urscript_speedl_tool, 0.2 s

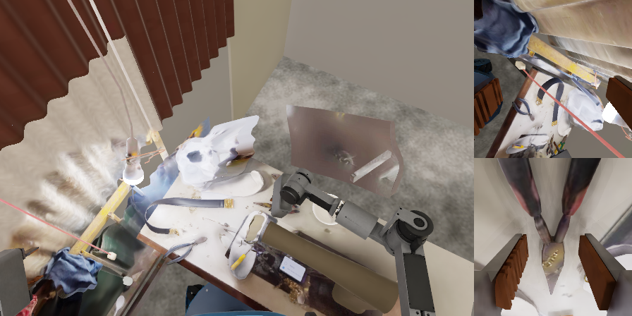R 117 1178 400, -25 97 3, -14 -1 -99, 33. L -521 836 129, 1 84 55, -10 -55 83, 68. Camera 1198, -1 89 45, 100 2 0

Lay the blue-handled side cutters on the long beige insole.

speedl(in_tool([0.000, 0.000, 0.000, 0.00, 0.00, 0.00]), a=5) # right
rq_move(134) # right
speedl(in_tool([0.000, 0.000, 0.000, 0.00, 0.00, 0.00]), a=5) # left
rq_move(0) # left
